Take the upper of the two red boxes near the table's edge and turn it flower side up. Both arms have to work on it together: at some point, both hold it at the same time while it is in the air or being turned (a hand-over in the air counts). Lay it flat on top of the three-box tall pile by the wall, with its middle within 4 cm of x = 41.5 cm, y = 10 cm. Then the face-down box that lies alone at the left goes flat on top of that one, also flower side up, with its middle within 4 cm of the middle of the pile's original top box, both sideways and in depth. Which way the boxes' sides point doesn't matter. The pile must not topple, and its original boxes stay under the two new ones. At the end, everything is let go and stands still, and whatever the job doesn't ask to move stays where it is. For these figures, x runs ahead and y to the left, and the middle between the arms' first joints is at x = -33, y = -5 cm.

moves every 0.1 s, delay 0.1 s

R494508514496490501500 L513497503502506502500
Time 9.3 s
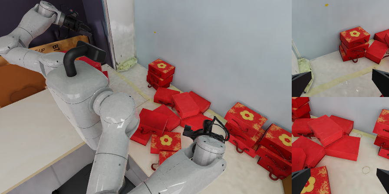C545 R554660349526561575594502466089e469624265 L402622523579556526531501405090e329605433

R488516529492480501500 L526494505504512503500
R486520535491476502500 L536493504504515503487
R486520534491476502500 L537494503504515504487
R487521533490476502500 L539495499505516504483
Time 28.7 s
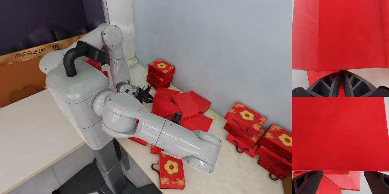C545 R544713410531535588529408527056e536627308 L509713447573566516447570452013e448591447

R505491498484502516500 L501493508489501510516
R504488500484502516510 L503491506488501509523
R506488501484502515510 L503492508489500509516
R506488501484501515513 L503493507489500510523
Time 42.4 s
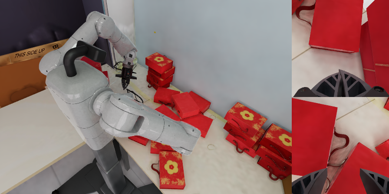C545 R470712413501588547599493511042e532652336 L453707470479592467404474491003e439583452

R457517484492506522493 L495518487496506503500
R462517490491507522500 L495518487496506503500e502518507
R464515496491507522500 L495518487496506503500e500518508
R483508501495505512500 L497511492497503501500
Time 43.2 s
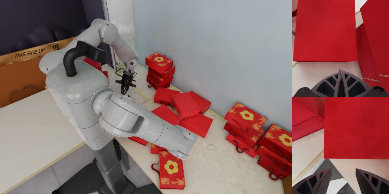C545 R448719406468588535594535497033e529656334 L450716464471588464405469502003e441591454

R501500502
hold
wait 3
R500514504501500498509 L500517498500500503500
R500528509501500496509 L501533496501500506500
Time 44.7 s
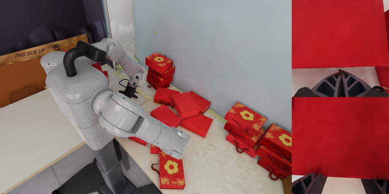C545 R449739411475589538596528497043e523663337 L450739461460585465409458502003e446616453

R499500507 L499500490
R500499508 L500499490
R501499505 L501499494
R502498505 L501500495
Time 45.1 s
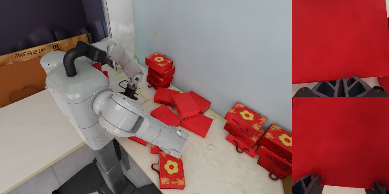C545 R448740412475589537596528497043e523663339 L450739458460585466409458502003e447615452

R502498505 L501501495
R502498505 L500500495
R502498505 L500500495
R502498505 L501501495
R502498505 L500501495
R502498505 L500501495
R502498505 L500501495
R502498505 L500501495
R502498505 L500501495
R502498505 L500501495
R502498505 L500501495
R505492513 L504495504
R509486522 L507489514
R512481530 L511485521
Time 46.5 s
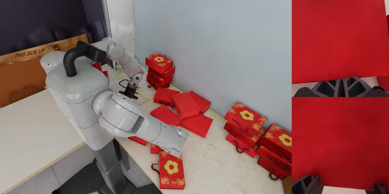C545 R449739414474589537596528497043e523663341 L451737460459585466410458503003e446615453

R513479532 L512483523
R513475532 L512479524
R513471532 L512476524
R514467528503500498505 L511472519
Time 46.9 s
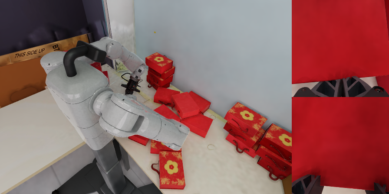C545 R453730425474590536596529497043e524660347 L455729471459585466410457503003e444614455

R515465523503499497505 L511469515500498498500
R522471513504495491506 L513475505499494492500
R530478506505492484500 L516482498499490486500
R532485500504490481500 L516487491500489485500
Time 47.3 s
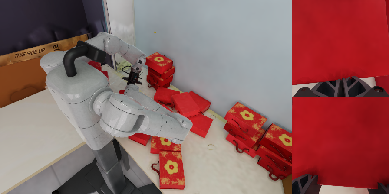C545 R461719431481591538598519503050e528655351 L460719477468588464406465497003e441607457

R533487500505489481500 L516488490501489485500
R536489498506489482500e517472500 L518490487501489486500
R538490496506489482500e519467496 L521490484501488486500
R541491494507488482500 L523491481502489485500
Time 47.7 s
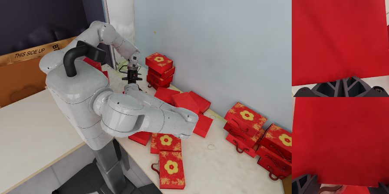C545 R478715429502590543597487521051e534645350 L468714474498594465403489477003e436592458

R541491493507487483500 L523492480502489486500
R541492491507488483500e515468482 L524493478502489486500
R541494491508488483500e514465483 L525493478502489486500
R541495492508488483500 L525494476503489486500
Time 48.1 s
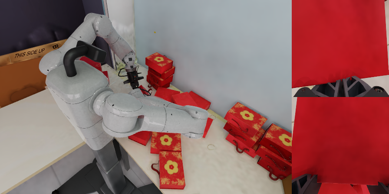C545 R493713426514584552586464535051e539635344 L477713469520594472408508462003e434584457

R541496491508489484500 L526495476504489486500
R539498491509489485500 L525496475505490488500
R540498491509489485500 L526497474505490488500
R540500490510489485500e502481476 L527498473506491487500
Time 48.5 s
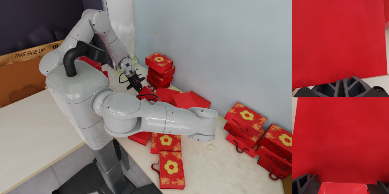C545 R511711424523571566567439542051e542625333 L487711463542590487420530449003e433579454

R540501490511490485500 L528499473507491487500
R539503487511492485500 L529501470507493488500
R537504484512494485500 L530503469508495488500
R532506484513496484500 L527505471509498488500
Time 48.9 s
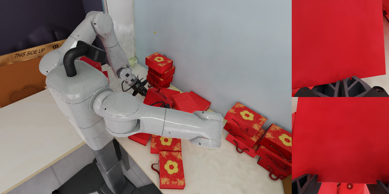C545 R528710420527552581544418537051e542621325 L499710456559580506436552444003e438581451

R527508484513497484500 L524507472509499488500
R520512484515498483500 L521512475510500487500e522538496
R517516483517499482500 L519516475512501486500e522548496
R506513490509499490500 L509514483506501492500
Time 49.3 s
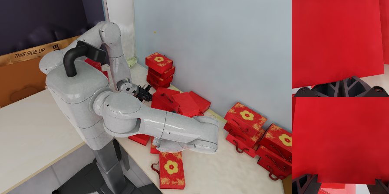C545 R540712414535523591520403517051e541628324 L510712448574563521450574454003e447591448

R500507497 L501509488
R498498503 L502500497
R497498502 L502499497
R497499502 L502499497
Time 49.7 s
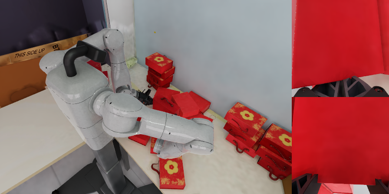C545 R541715412536518592514402513051e540633326 L510715445577560523453577457003e449598448

R497499502 L502500497
R497499502 L502500497
R497499502 L502499497
R498498502 L502499497
R498498502 L502499497
R497499502 L502499497
R497499502 L502499497
R497498502 L502499497
R498502502 L502503497
R497506502 L502506497
R497504501 L501505496
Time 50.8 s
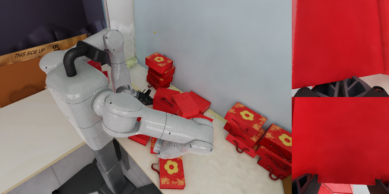C545 R541716412536517592514402513052e540634327 L511716446577560523453577457003e449599448

R497501501 L501502496
R503500495 L494501503
R509500488 L488501509
R510500488494502506500 L487501512498501504500
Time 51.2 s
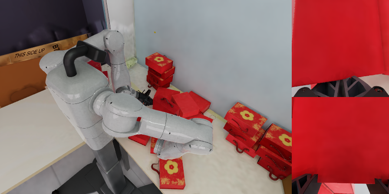C545 R542716411534516593515402512052e540632325 L509717446578560521453577456003e449599449

R509502490487504511500 L489500514498501507500
R504496496485504514500 L488496517497502509500
R504495496483504516500 L484495519495502512500
R503493498483504516509e495473469 L479488525494503515500
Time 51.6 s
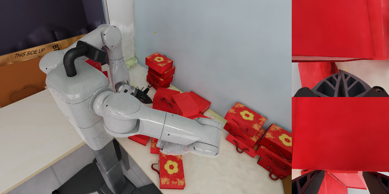C545 R543716410532544584534412533052e540622318 L503717450569572513440565453003e445591450

R503492498484504516509e493479472 L476483527493504516500
R505491499484504516513 L474477532493503516500
R504491501484503515509 L473473532493503517500
R504491501483503515512 L471467533493504516500
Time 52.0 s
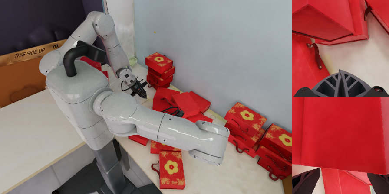C545 R544715409521570568555434551068e539613311 L491711458547588497422539451003e437577450

R504491501483503515508 L469464533493504516500
R506491503484503513511 L466461534494503516500
R506493502483502513508 L466459532493503515500
R505494502483501513510 L467459530494502514500
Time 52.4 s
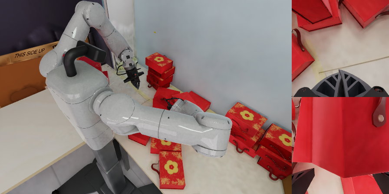C545 R543712409504589546569464563082e540607317 L476696468522596481411511455003e428568449

R506495502483502513507 L468460529495502513500
R506496501482502514500 L472464523495502510500
R506496502482501514500 L476469520496501508500
R505499502490500507500 L488483512498500504500
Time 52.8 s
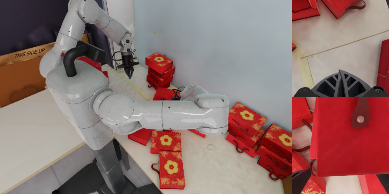C545 R544710409486596525573493568089e542603329 L464683475505596474409494459003e424565449

R505501501497501501500 L498495506
R501502496 L499499501
R501502497
R500502497
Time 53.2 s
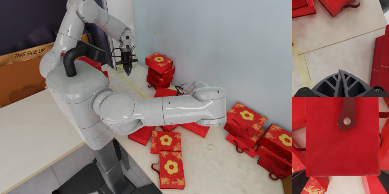C545 R545709410483597520574499568089e542602335 L463680478503596473409492459003e422564449

R500502497
R500501497
R500501498
hold
Re501504497
Re501504497
hold
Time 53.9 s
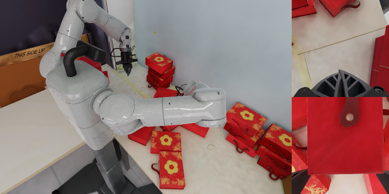C545 R545710410483597519574500567089e543603335 L463680478504596473409492459003e422564450

hold
hold
R497502506500499500500
R492504511
R487503514
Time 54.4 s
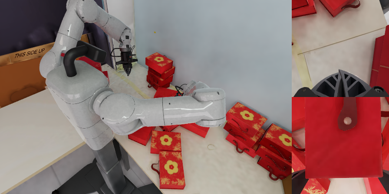C545 R544710411482597519574500567089e543603336 L463680478504596473409492459003e422564450

R486501514
R491501509500499500463
R496501503500499500463
R499501500500499500477
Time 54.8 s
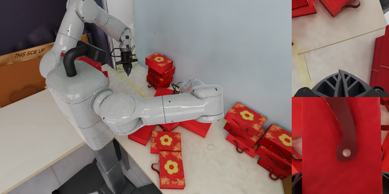C545 R540711416482597519574500568071e543604340 L463680478504596473409492459003e422564450

R499500500500499500485
R499500500500500500485
R499500500500500500485
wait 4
R500483499
R500465499
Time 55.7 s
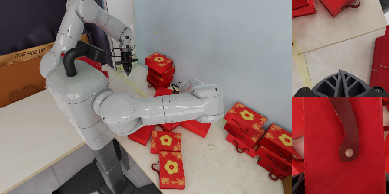C545 R540710415482597518573500568068e542603338 L463680478504596473409492459003e422564450

R502446504506500495490
R502438505510500490490
R501440511514500487490
R501446518517500484490
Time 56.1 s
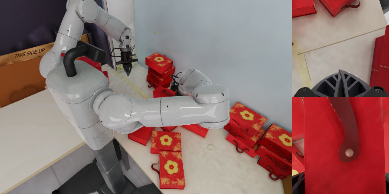C545 R541689416493596527573487567068e541596329 L463680478504596473409492459003e422564450

R500450527517499483490
R499451535516499484490
R499454544516499484490
R499456551516499484490
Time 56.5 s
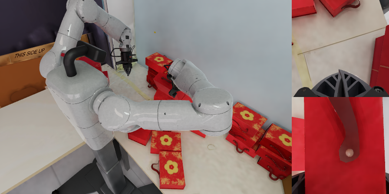C545 R543669429516586549566454560068e539593323 L463680478504596473409492459003e422564450

R496464555515499484490
R495470558515499484490
R494486559515499484490
R495499560515500483490
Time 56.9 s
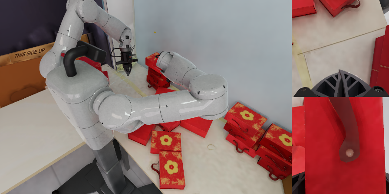C545 R542654452535565567550427545068e540592337 L463680478504596473409492459003e422564450

R494511560514500484490
R495513562515499484490
R497516561515500484490e484530561
R497518561515500484490e476532561
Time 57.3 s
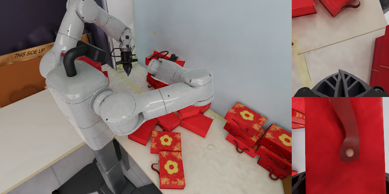C545 R542658481550534580527406523068e536605363 L463680478504596473409492459003e422564450

R496518560514500482490
R496520558514500483490
R494522556511500487490
R494523554508501491490
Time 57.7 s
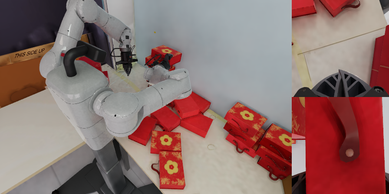C545 R540665502553508584506400506068e525619382 L463680478504596473409492459003e422564450

R495510532505500495490
R498500509
R504496501
R502497500
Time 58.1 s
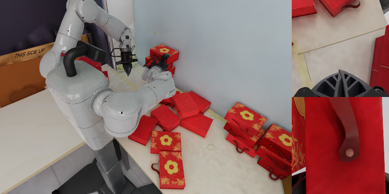C545 R538669513554501584501400500068e513629392 L463680478504596473409492459003e422564450

R502497500
R502497501
R501498501
hold
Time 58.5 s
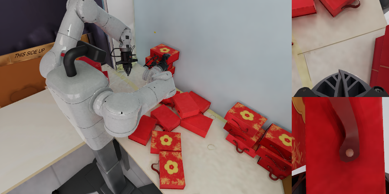C545 R539669513554500584500400500068e513629392 L463680478504596473409492459003e422564450

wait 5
R500504500
R500508500
R499511499
R499509499
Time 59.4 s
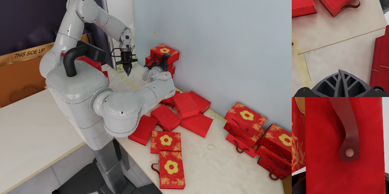C545 R539671513554500584500400500068e512630392 L463680478504596473409492459003e422564450

R500505500500501500522
R500503500500501500522
R500502499500500500516
R500503499
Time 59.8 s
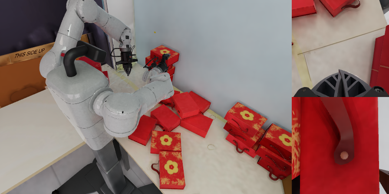C545 R539671513554499584500400499088e511631393 L463680478504596473409492459003e422564450

R500503499
R500504499
R500503499
R500502499
